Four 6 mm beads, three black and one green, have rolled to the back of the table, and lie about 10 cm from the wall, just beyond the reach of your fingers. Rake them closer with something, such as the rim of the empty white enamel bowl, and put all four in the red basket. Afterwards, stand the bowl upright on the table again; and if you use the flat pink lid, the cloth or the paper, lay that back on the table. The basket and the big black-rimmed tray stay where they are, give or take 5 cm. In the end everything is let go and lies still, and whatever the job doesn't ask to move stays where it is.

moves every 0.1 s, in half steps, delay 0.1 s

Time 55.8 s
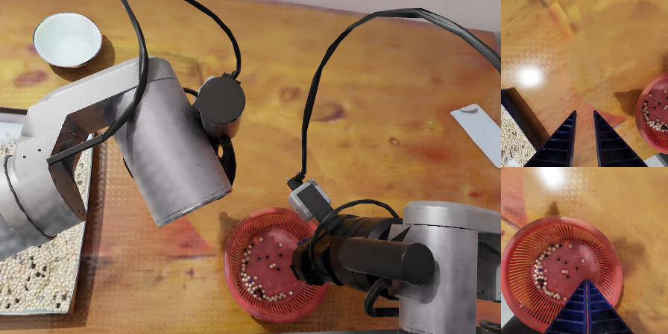C568 R553661272480595523579502562004e626605253 L508647299515595527588500452024e446581245

R499558479
R502552484
R500544487
R499524494
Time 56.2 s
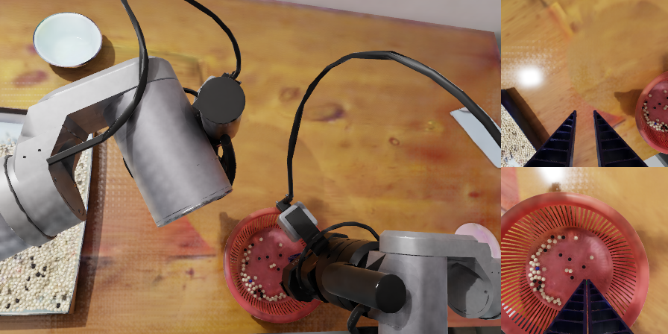C568 R552671269480595523579501562004e627606251 L508647299515595527588500452024e446581245

R500508497
hold
hold
R499500502500498500521
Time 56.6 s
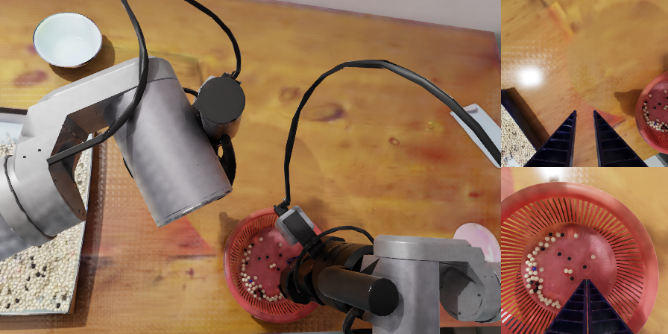C568 R552672268481595523579501562004e627607250 L508647299515595527588500452024e446581245

R499498502500498500521
R501472508500500500515
R503448512
R509424527
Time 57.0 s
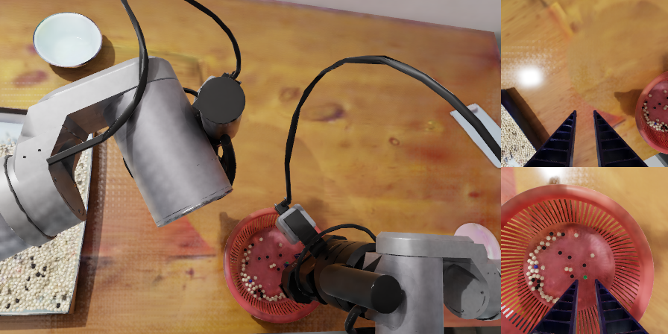C568 R553667269481596522578501562024e628605253 L508647299515595527588500452024e446581245

R517414536
R541426564e540446555
R563444581e570430550
R584456597
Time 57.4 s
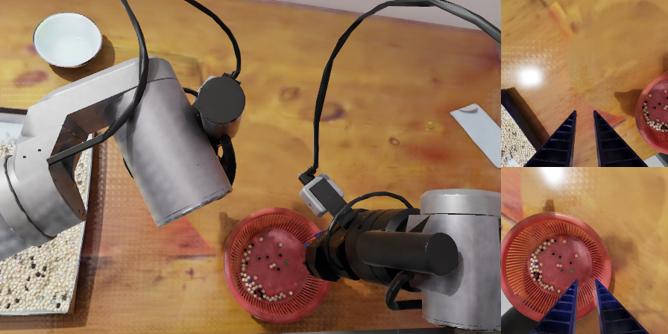C568 R561653280481596522578502562024e634597259 L508647299515595527588500452024e446581245

R583464594
R578472585
R567476573
R546482552
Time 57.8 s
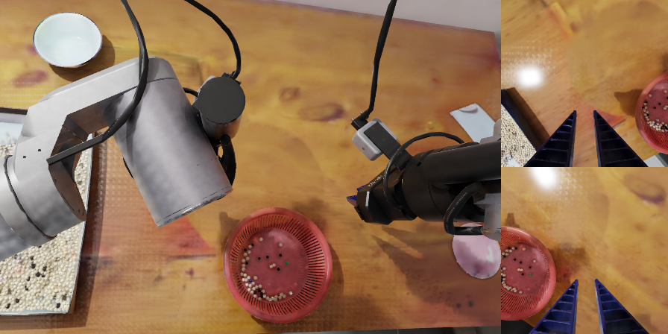C568 R575648295480596522578502563024e647587262 L508647299515595527588500452024e446581245

R533488536e522470505
R515494517e512480504
R507496508
hold
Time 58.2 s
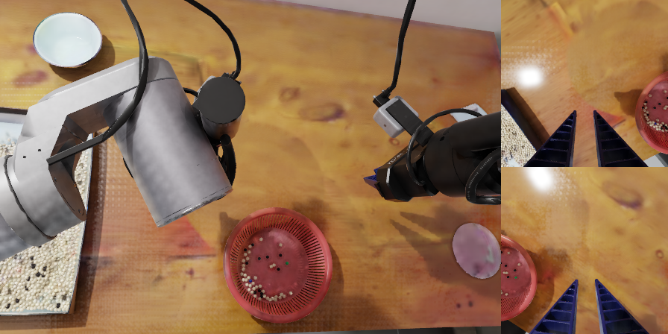C568 R581646301480595523579501562024e651582262 L508647299515595527588500452024e446581245

hold
hold
hold
hold
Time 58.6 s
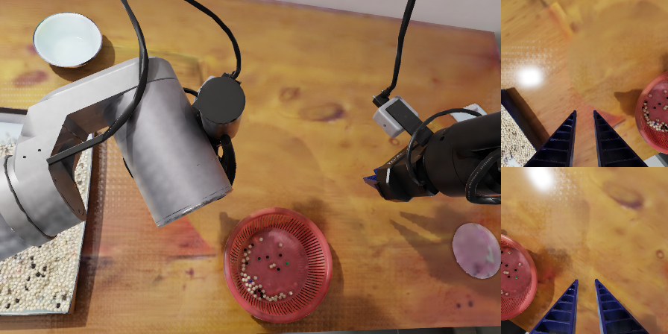C568 R581646301480595523578501562024e651582262 L508647299515595527588500452024e446581245

hold
hold
hold
hold
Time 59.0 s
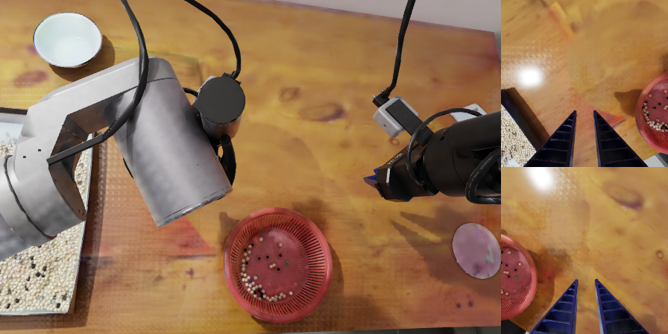C568 R581646301480595523578501562024e651582262 L508647299515595527588500452024e446581245

hold
hold
hold
hold
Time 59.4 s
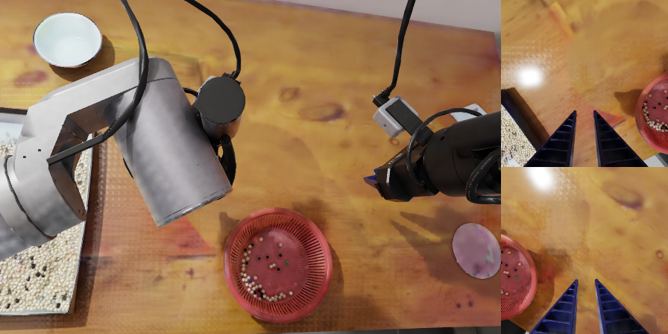C568 R581646301480595523578501562024e651582262 L508647299515595527588500452024e446581245

done
